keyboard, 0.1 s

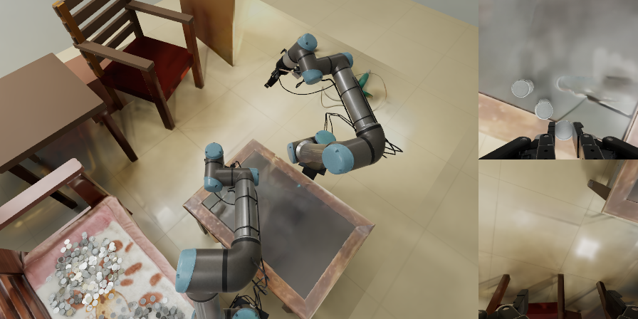R 153 946 1012, -43 88 22, -43 1 -90, 88. L -104 1207 561, 0 100 0, -35 0 -94, 23. Camera 1373, 0 87 50, 100 0 0

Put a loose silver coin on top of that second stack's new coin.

L> d4 f5 w3 x23
